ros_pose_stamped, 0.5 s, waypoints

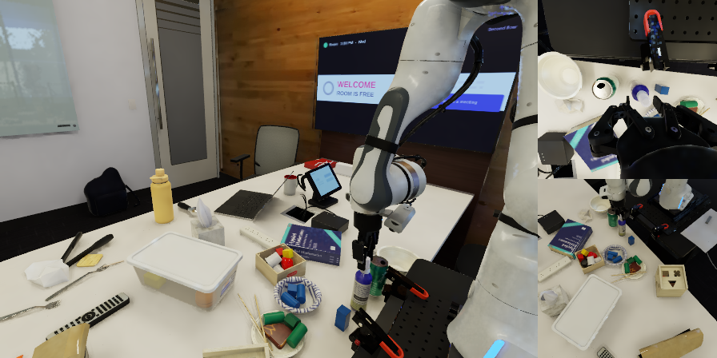R 287 -129 164, -11 0 -99, 0 100 0, 57. Camera 92 549 642, 61 -72 -34, -76 -65 3
pose: {position: {x: 0.2869, y: -0.1292, z: 0.1642}, orientation: {x: -0.002, y: -0.999, z: 0.001, w: 0.053}}
gripper: {position: 0.0565}

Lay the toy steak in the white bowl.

pose: {position: {x: 0.3258, y: -0.0824, z: 0.2242}, orientation: {x: -0.006, y: -0.999, z: -0.001, w: 0.054}}
gripper: {position: 0.0562}
